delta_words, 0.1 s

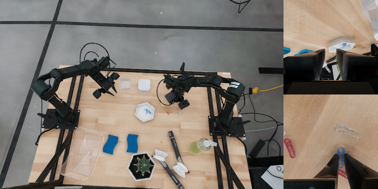R 238 1037 412, 0 100 0, -48 0 88, 7. L -150 951 412, 59 71 -39, 67 -15 73, 19. Camera 1052, 2 92 39, 100 -2 0

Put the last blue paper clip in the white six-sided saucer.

R left 21 up 33 near 10 cw 1 close 7 L right 0 tipaway 0 open 1
